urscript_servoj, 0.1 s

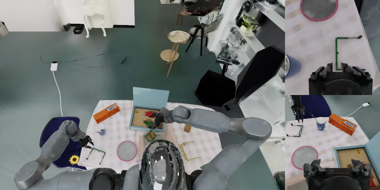R joints 60 47 -95 120 95 -30 -9, 422 13 296, 26 59 -76, 95 -28 11, 87. L joints 131 -4 -72 -93 -10 -20 72, 308 455 64, -6 -35 -94, -96 28 -4, 24. Camera -114 61 1258, 63 0 -78, 2 -100 1
servoj([1.0410, 0.8181, -1.6639, 2.0895, 1.6509, -0.5253, -0.1555]) # right
rq_move(36) # right
servoj([2.2883, -0.0778, -1.2534, -1.6164, -0.1826, -0.3504, 1.2523]) # left
rq_move(194) # left

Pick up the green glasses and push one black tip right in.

servoj([1.0769, 0.8394, -1.7069, 2.0902, 1.6668, -0.4965, -0.1593]) # right
rq_move(34) # right
servoj([2.2904, -0.0764, -1.2508, -1.6107, -0.1783, -0.3568, 1.2503]) # left
rq_move(191) # left
